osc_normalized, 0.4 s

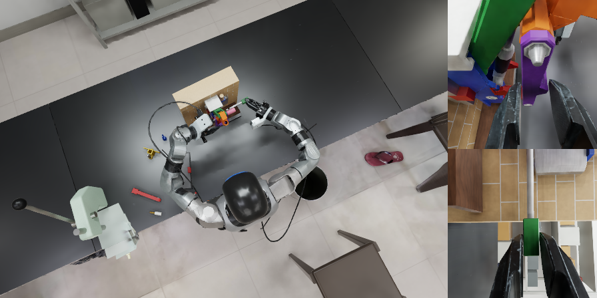R 381 -194 150, 84 55 -3, 4 -1 100, 13. L 325 -26 198, 8 -87 -49, -100 -8 -2, 23. Camera 17 69 1189, 20 -8 -98, -41 -91 -1

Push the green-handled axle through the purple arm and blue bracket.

[-0.007, 0.042, 0.003, 0.002, 0.000, 0.006, 1.00, 0.000, 0.000, 0.000, 0.000, 0.000, 0.000, 0.61]
